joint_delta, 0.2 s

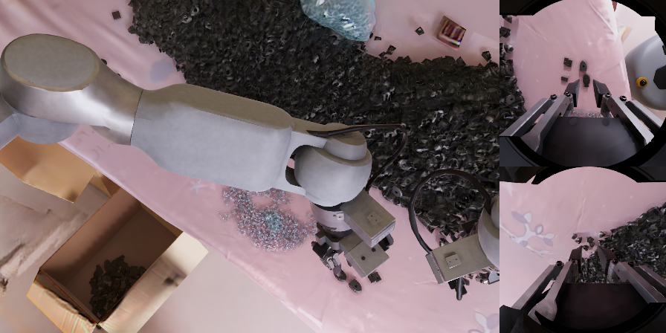R joints 28 42 -82 79 -17 17 -57, 590 -311 80, 24 -3 -97, 58 81 11, 30. L joints -14 -87 67 -67 -22 37 57, 471 -155 50, -7 -27 -96, -96 29 -1, 27. Camera 189 -161 953, 35 24 -91, 57 -82 0

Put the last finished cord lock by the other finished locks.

R500500500500500500500501 L507499502506502495498501
